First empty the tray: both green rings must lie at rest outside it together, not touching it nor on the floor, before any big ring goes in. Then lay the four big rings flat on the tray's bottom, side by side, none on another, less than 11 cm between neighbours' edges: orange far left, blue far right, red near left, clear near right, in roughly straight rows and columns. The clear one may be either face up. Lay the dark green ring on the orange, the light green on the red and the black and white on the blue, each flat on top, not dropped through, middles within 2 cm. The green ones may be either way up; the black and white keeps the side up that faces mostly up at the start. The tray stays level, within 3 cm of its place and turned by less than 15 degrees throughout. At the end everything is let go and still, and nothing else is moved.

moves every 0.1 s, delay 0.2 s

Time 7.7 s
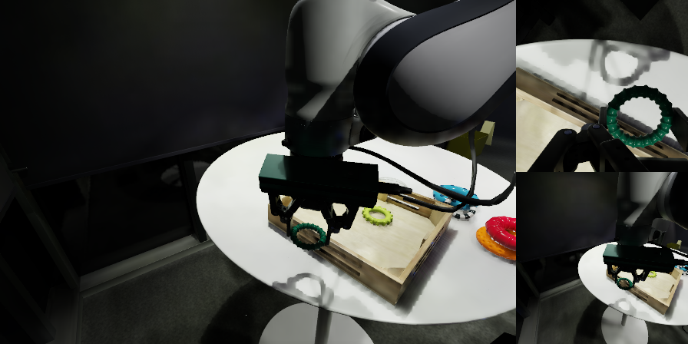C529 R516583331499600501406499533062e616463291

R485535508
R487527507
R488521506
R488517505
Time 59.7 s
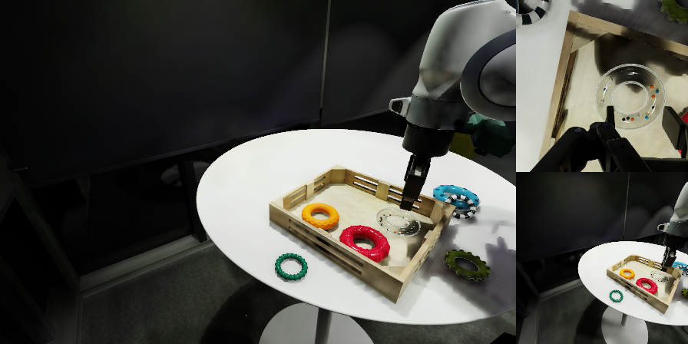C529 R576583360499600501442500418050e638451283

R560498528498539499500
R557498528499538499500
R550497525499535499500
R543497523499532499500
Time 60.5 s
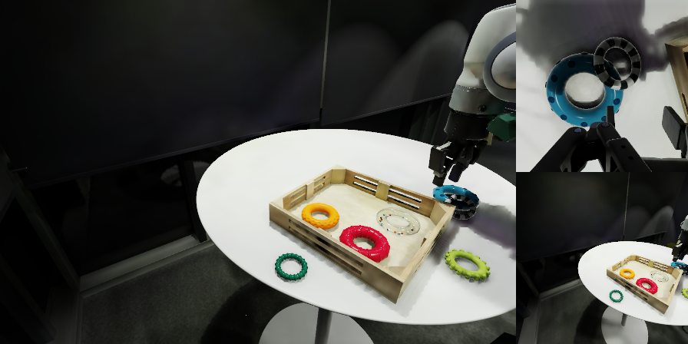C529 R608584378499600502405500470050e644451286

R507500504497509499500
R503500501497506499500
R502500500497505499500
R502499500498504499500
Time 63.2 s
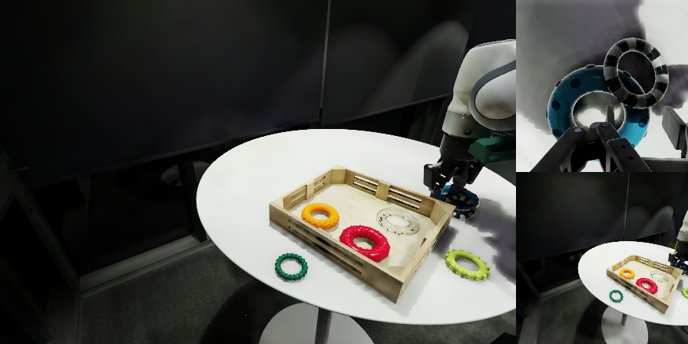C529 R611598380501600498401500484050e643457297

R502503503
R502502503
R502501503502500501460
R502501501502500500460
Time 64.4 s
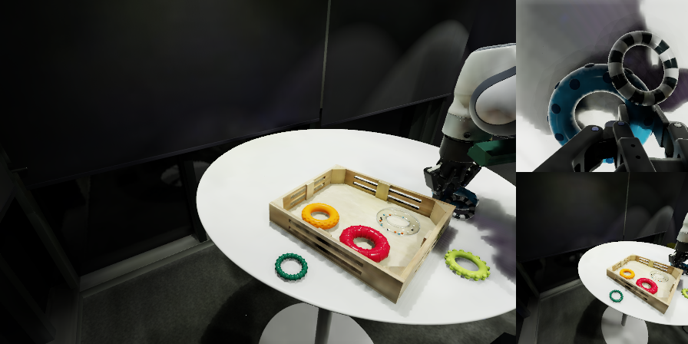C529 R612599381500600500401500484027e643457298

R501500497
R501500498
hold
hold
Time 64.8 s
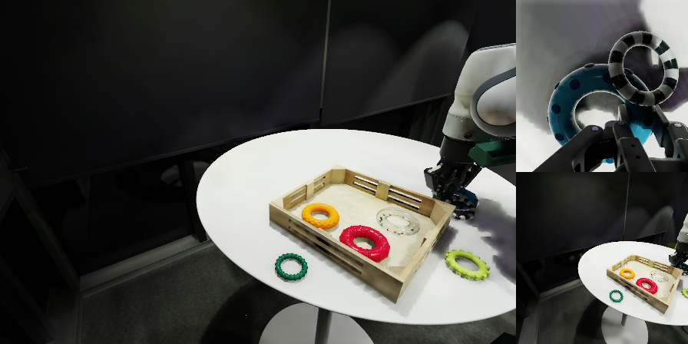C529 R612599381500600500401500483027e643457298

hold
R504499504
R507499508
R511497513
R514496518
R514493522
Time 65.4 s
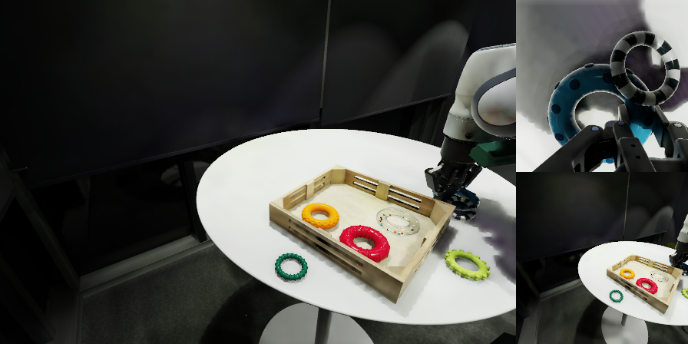C529 R612599381500600500402500483027e643457298

R513489525
R508476523
R504463520
R495455514499499501490
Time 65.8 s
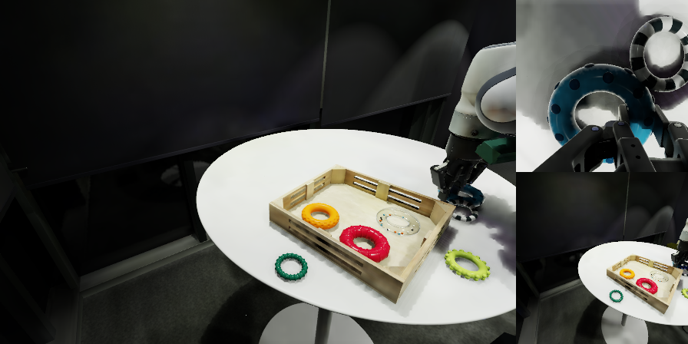C529 R617598384501600501402501482027e644457297

R488450509499497501490
R472454503499491501490
R457460498499485501490
R439472494499478502490
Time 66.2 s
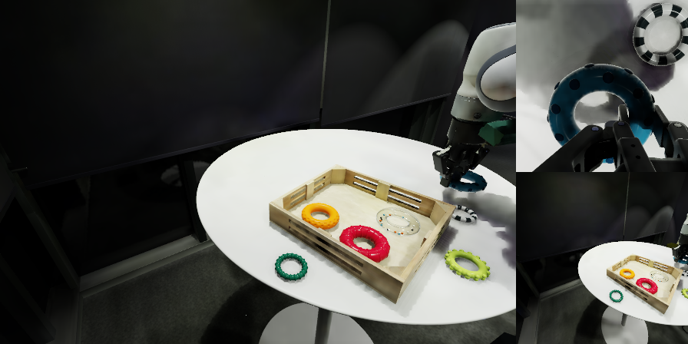C529 R618591387501600501402501481027e645455295

R426481493498473501490
R420488492498470501490
R418492494498469501490
R419495497499468501490
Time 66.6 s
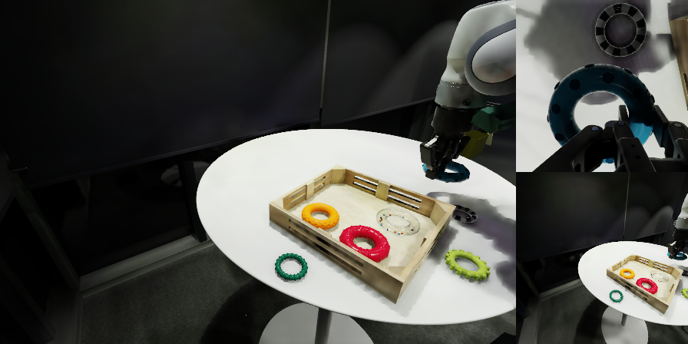C529 R601582383501600501409501459027e643453291

R420497500499468500490
R423498502499469499490
R424498503499470499490
R432498504499473500490
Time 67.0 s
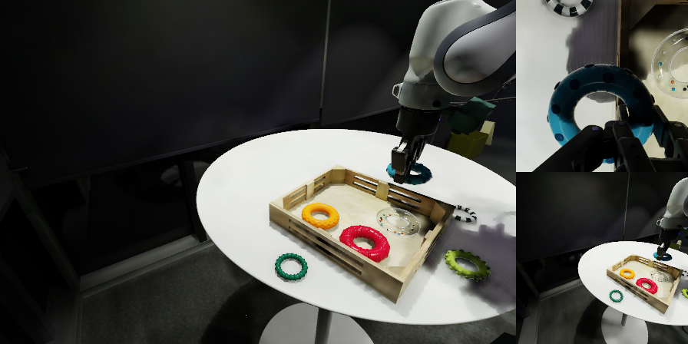C529 R578581377500600501427500431027e637455292

R439498505499476500490
R453504508499482500490
R463509510499487500490
R475520511499492500490
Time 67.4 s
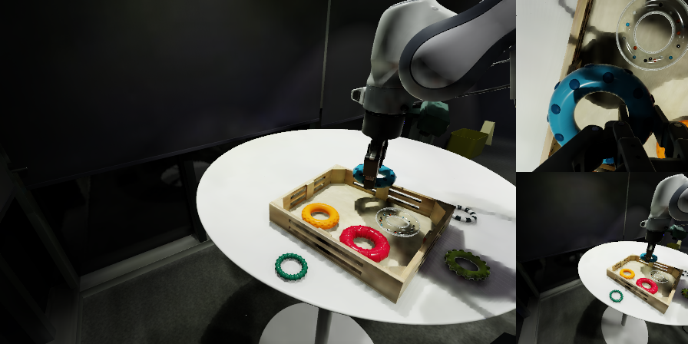C529 R559581374500600501449500414027e631459297

R484529512499496500490
R489531512
R489530514
R490523515
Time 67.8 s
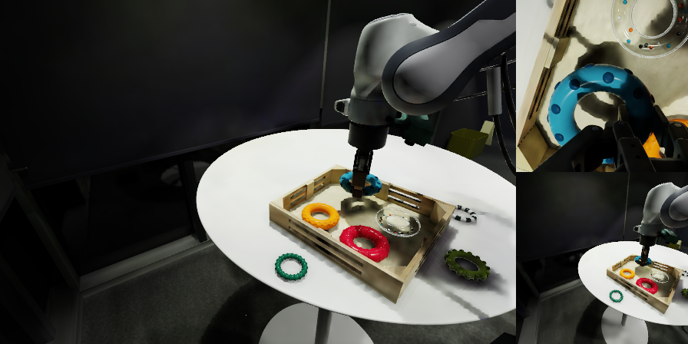C529 R554588373501600499457500410027e628463301

R490517515
R490511515
R489508514
R489505514
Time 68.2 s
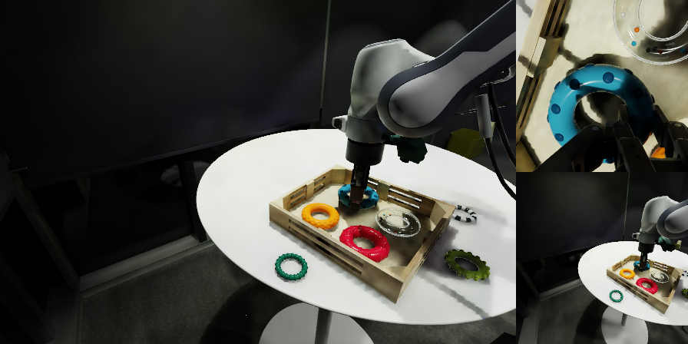C529 R554596373501600498458499409027e626467305

R490503514
R490501514
R491499514
R491499514
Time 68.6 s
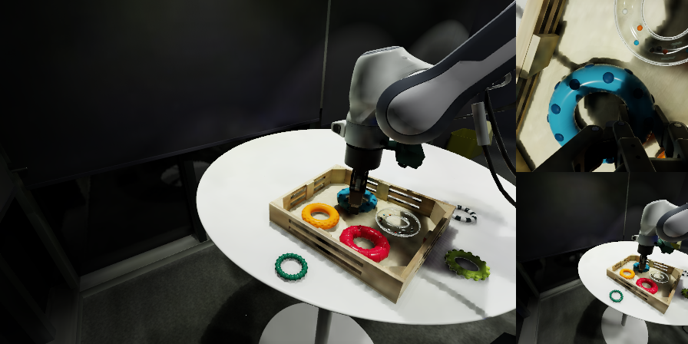C529 R554598373501600498459499409027e626468306

R491499513
R491499513
R492499512
R494500508
R496500504
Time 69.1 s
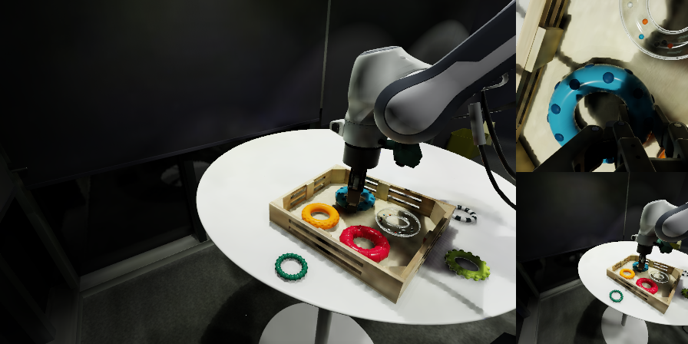C529 R553598375500600499458499409027e625468307

hold
hold
R501499498
R502499498
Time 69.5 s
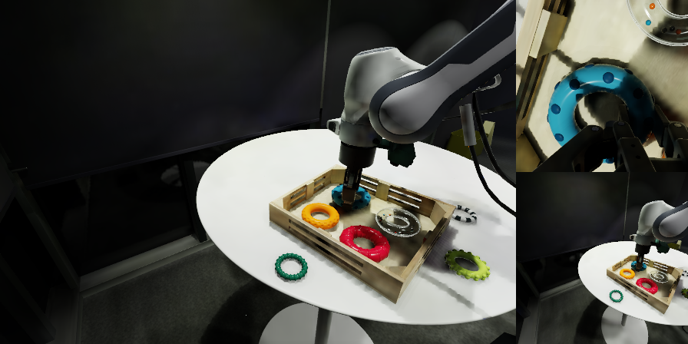C529 R551598377499600500457500410027e625470308

R502499499
R502499499
R502499499
R502499499
R502499499
R502499498
R502499498500500499516
R502500498500500499516
R502494498500500499516
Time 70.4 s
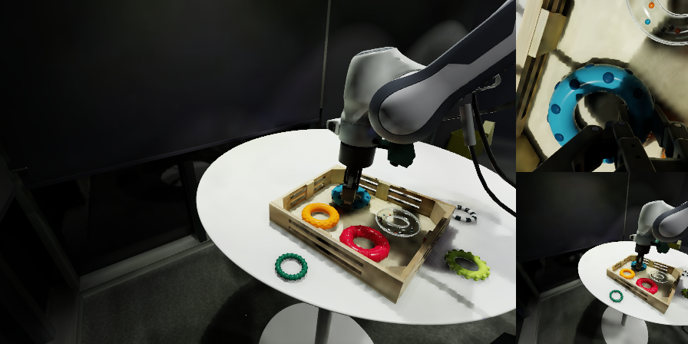C529 R551598377499600500457500410027e625470308

R502488499500500500509
R503473499
R505459498
R516453496499499500500
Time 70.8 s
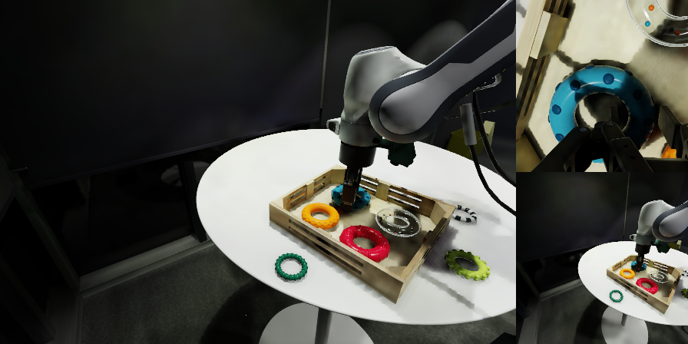C529 R551598377500600500457500410043e625469307

R525452493499498501500
R546463488498495502537
R564475483498493502537
R582489478497492502534
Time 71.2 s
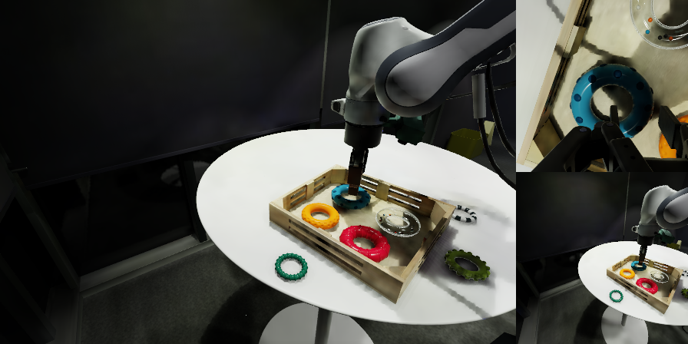C529 R555586379502600502457502410045e628464302

R590497476498492502524
R591501476499491503515
R589503476500491503506
R581502477501491503500
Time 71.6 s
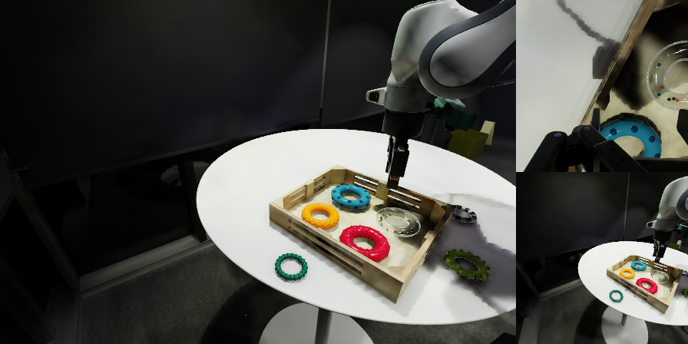C529 R577582376503600499462500408077e637456294

R573501479502492503500
R559500482502493504500
R548499485502494504500
R533499489502495503500
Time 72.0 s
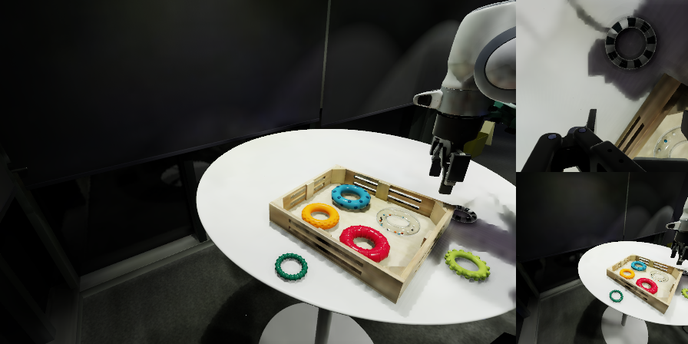C529 R602583372503600498468499405080e644451286

R522499492502496503500
R511499494502496503500
R504499496502497503500
R501499498502498503500
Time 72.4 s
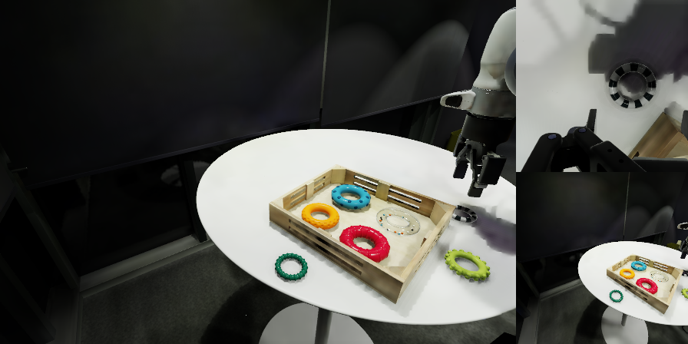C529 R613584369503600498471499404080e647449281

R500499499502498503500
R500499499502498503500
R500499499502498503500
R500499499502499503500
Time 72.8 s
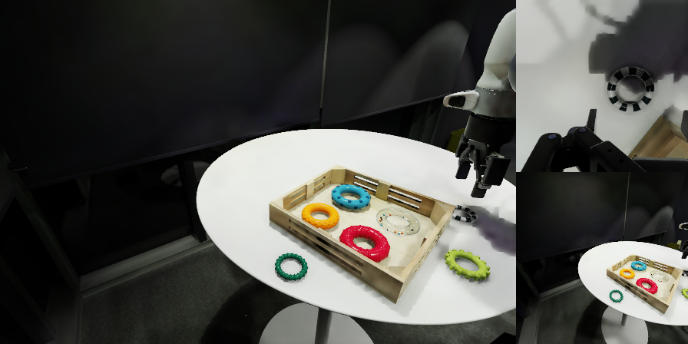C529 R614584369502600498472499404080e647449280

hold
hold
hold
R499505499
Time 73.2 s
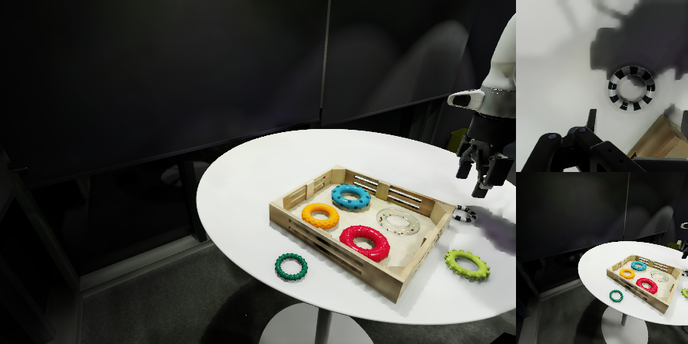C529 R614583369500600500473500404080e647448279

R501512499
R503525499
R504537499
R503542501
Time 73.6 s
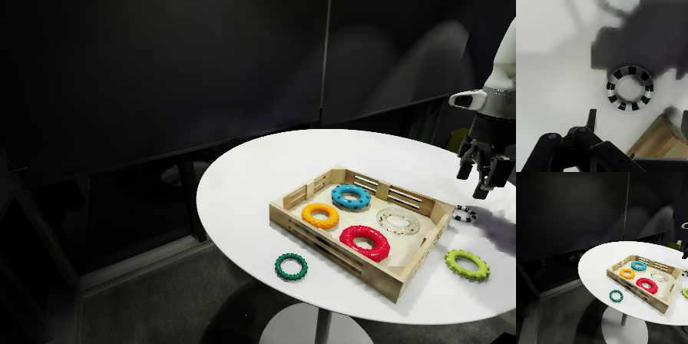C529 R614584368499600500473500404080e647448279

R502543503
R501537505
R501531506
R501523506
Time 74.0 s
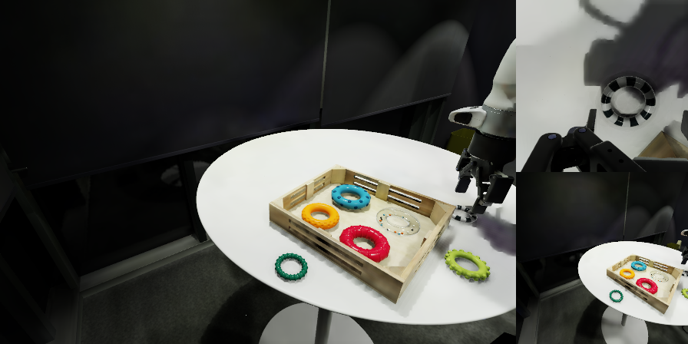C529 R615593366498600500475500403080e647450284

R500518507
R500513507
R500510507
R500508507
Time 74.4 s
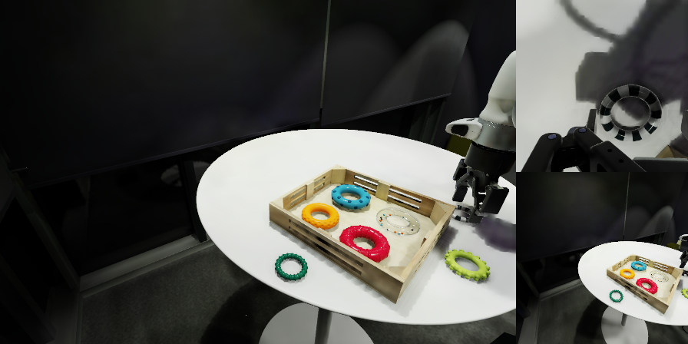C529 R615598366498600500475499403080e647452288

R500508507
R499507507
R497505506
R497503504500500500460
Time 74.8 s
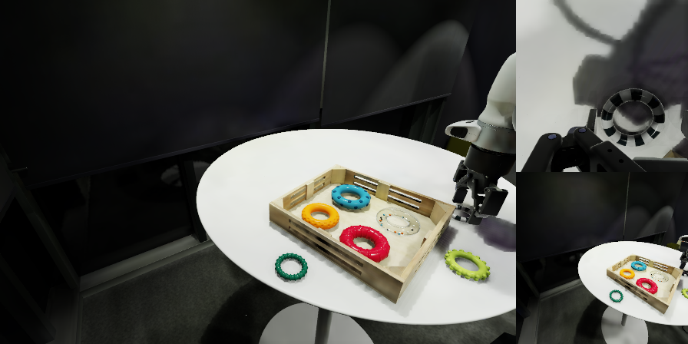C529 R616600367499600500474500403080e647452290

R497500502500500500460
R499499500500500500460
R501498499500500500460
R501498498500500500460
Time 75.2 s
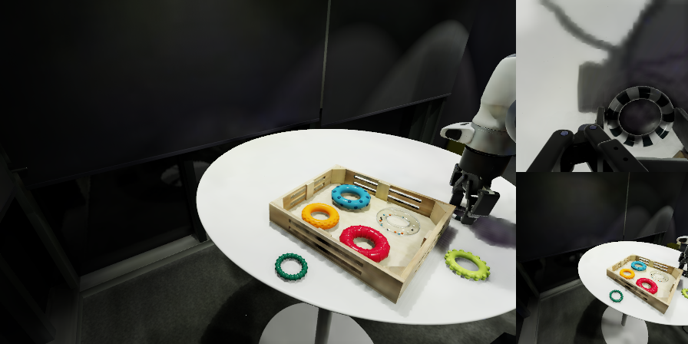C529 R615601368499600500473500404063e647454292

R502499497500500500460
R501499497500500500460
R501499497
R501499497
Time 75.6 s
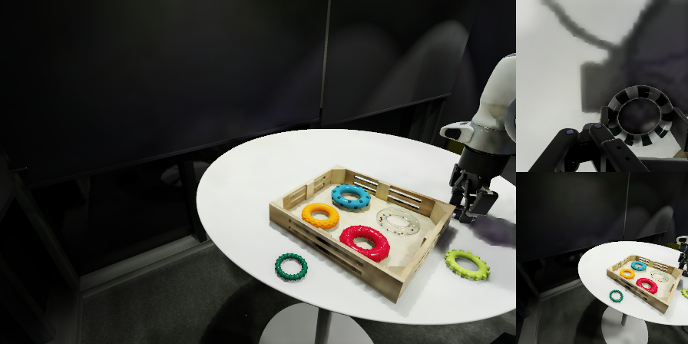C529 R615601368499600500473500404060e647454292

R501499497
R501499497
R501498497
R501498498
R501498498
R501498498
R501493498
R501487499
R500471500
R500458499
R498447498
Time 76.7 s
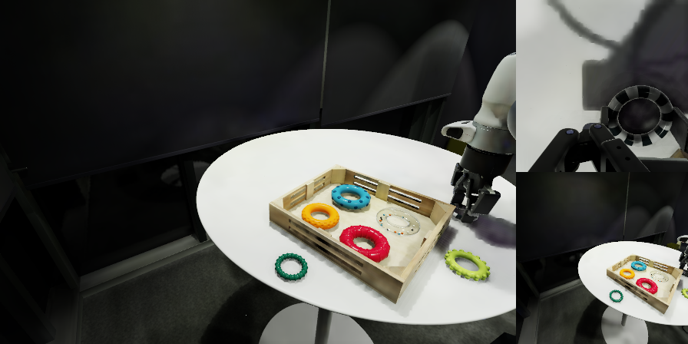C529 R615600368499600501473501404060e647453290

R497442498
R486450502499499500490
R475459506498501500490
R453475513498503500490
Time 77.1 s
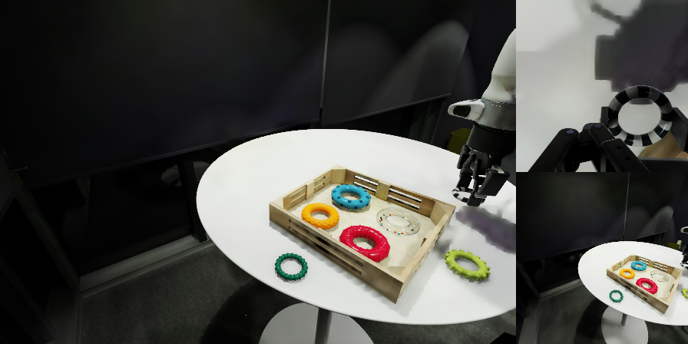C529 R614587368500600502471501404060e647449281

R435488519497507501490
R419497524497509501490
R410504529497510500490
R407508534497511500490
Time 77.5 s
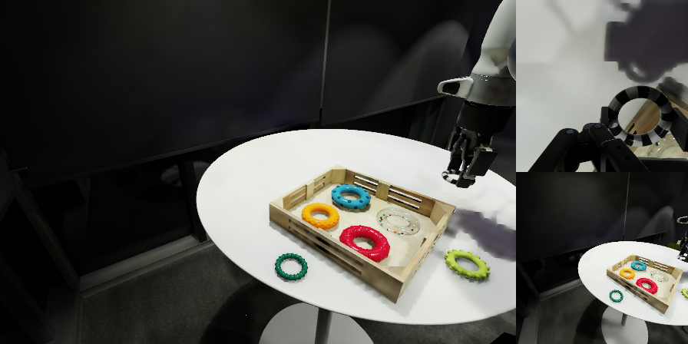C529 R606577369500600503469503405060e646448276

R407510537496512500490
R414515536496511500490
R420519536496510499490
R435527532497509499490
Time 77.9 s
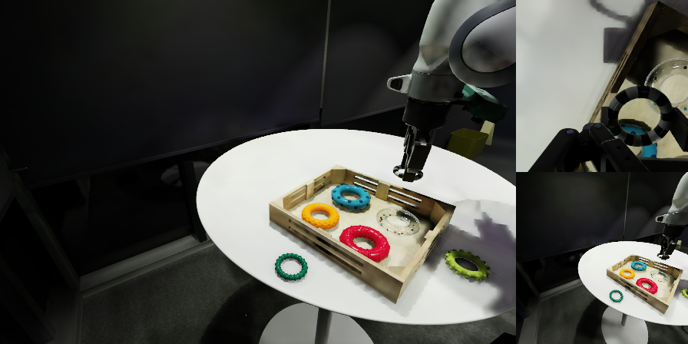C529 R577576375499600503459502409060e639453288

R448533528497507499490
R466536523498505499490
R479536519498504498490
R489532516498503498490
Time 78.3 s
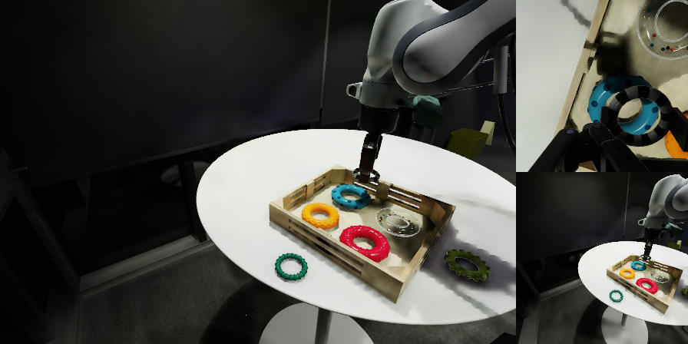C529 R559581381498600502452501412060e631461300

R493527514
R495522512
R495518511
R495515510
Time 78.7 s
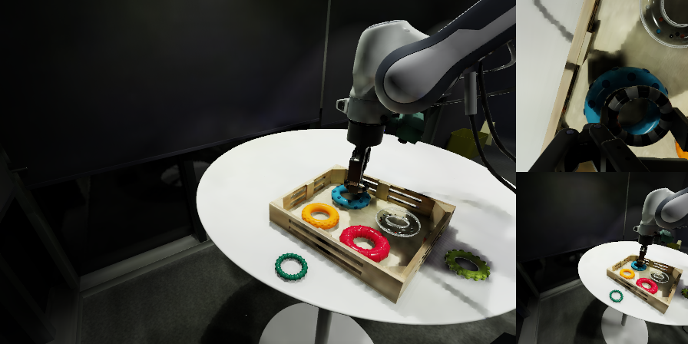C529 R556589382500600499450499413060e628466305

R494513510
R495511510
R495509510
R495508510
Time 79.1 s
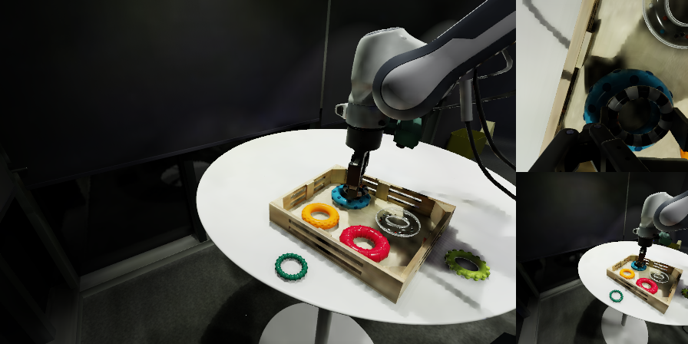C529 R556591383500600499450499413060e627468307

R495508510
R495508510
R495508508
R496506506
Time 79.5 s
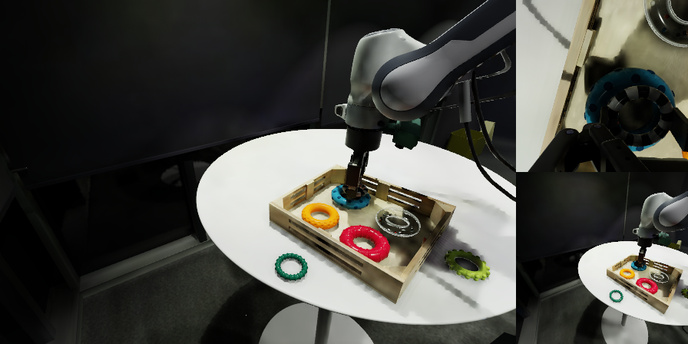C529 R556592383500600499450499414060e627468307

R498503503
hold
hold
R501497499
